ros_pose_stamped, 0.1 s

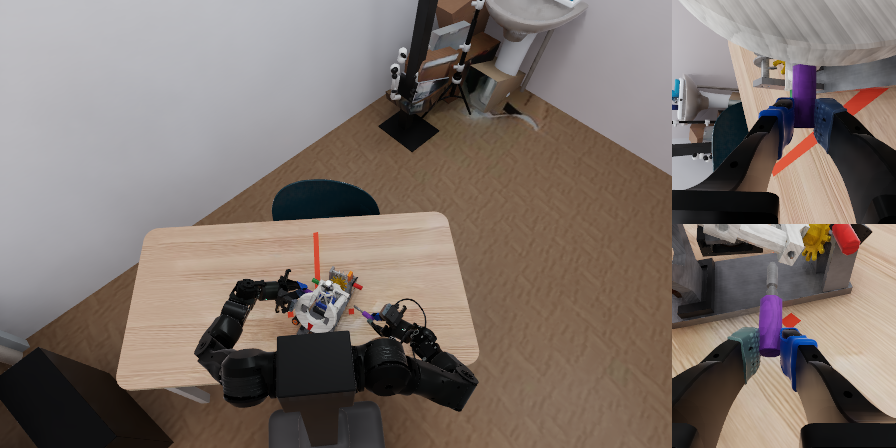R 205 -168 103, 55 68 -48, 74 -67 -9, 14. L 312 44 126, 19 -87 -45, -47 32 -82, 15. Camera -162 -38 1334, 50 -3 -86, -8 -100 -1
right_pose: {position: {x: 0.2055, y: -0.1683, z: 0.1026}, orientation: {x: -0.794, y: -0.328, z: -0.450, w: 0.244}}
right_gripper: {position: 0.0144}
left_pose: {position: {x: 0.3118, y: 0.0436, z: 0.1257}, orientation: {x: 0.260, y: -0.812, z: 0.521, w: 0.048}}
left_gripper: {position: 0.0148}

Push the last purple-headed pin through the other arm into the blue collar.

right_pose: {position: {x: 0.1976, y: -0.1570, z: 0.1087}, orientation: {x: -0.780, y: -0.357, z: -0.446, w: 0.257}}
right_gripper: {position: 0.0000}
left_pose: {position: {x: 0.3109, y: 0.0407, z: 0.1258}, orientation: {x: 0.259, y: -0.810, z: 0.523, w: 0.050}}
left_gripper: {position: 0.0000}
